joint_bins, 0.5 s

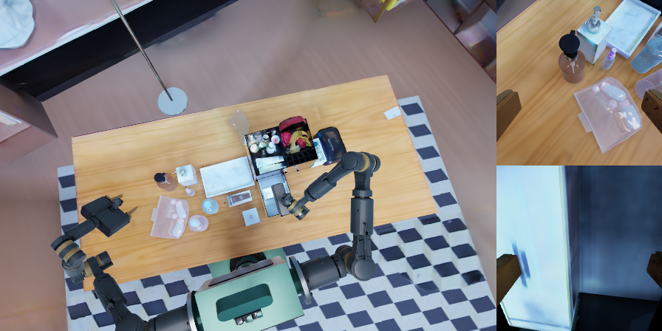R joints 10 70 125 125 53 -47 32, 322 -254 68, 15 0 -99, -99 4 -15, 72. L joints -142 -60 106 -123 -74 109 -6, 472 353 341, 36 -53 -77, -82 -57 0, 72. Camera 227 -75 1475, 21 -7 -98, -31 -95 0

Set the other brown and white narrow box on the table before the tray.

134 126 135 127 157 130 107 255 128 128 128 128 128 128 128 255
